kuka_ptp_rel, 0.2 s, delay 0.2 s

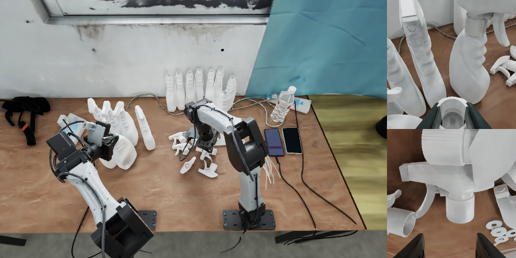R joints 31 114 86 -76 11 -35, 288 -95 75, -10 -27 -96, 92 -39 2, 42. L joints 44 53 46 -45 54 47, 251 282 226, 81 -34 -47, -38 -92 1, 20. Camera -153 -7 899, 55 -1 -84, -1 -100 1

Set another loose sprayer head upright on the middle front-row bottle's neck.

R: PTP_REL {A1 -1.07, A2 1.38, A3 -0.70, A4 2.18, A5 -0.69, A6 -0.99}
R: GRIP(42.5)
L: PTP_REL {A1 0.41, A2 0.67, A3 -0.20, A4 0.38, A5 0.23, A6 0.54}
L: GRIP(0.0)
